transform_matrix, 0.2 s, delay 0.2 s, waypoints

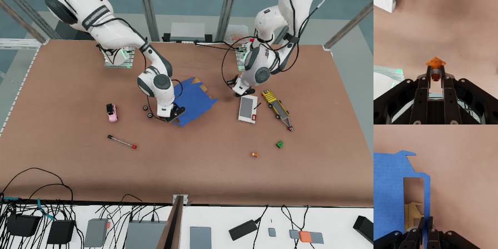R 498 -83 80, 3 -1 -100, 62 -79 3, 9. L 242 336 84, -49 -8 -87, 25 -97 -5, 19. Camera 839 28 932, -32 0 -95, -2 100 1
right matrix: 0.787 0.616 0.032 0.498 0.617 -0.787 -0.009 -0.083 0.019 0.026 -0.999 0.080; gripper: 0.009
left matrix: 0.837 0.250 -0.488 0.242 0.239 -0.967 -0.085 0.336 -0.493 -0.046 -0.869 0.084; gripper: 0.019

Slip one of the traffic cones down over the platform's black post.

right matrix: 0.590 0.807 -0.002 0.496 0.807 -0.590 -0.013 -0.053 -0.012 0.005 -1.000 0.082; gripper: 0.000
left matrix: 0.817 0.339 -0.467 0.287 0.295 -0.941 -0.167 0.373 -0.496 -0.001 -0.868 0.136; gripper: 0.000
